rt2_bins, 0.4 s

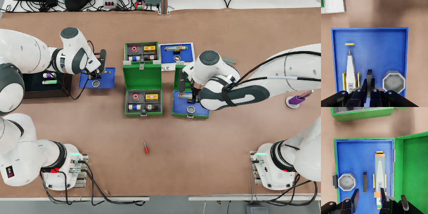R 302 -142 109, 2 1 -100, 100 -9 1, 41. L 440 398 85, 1 3 -100, -100 0 -1, 9. Camera -99 25 1034, 35 1 -94, 0 -100 -1

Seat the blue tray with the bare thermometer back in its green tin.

0 162 48 142 159 124 116 135 71 106 152 129 128 128 255
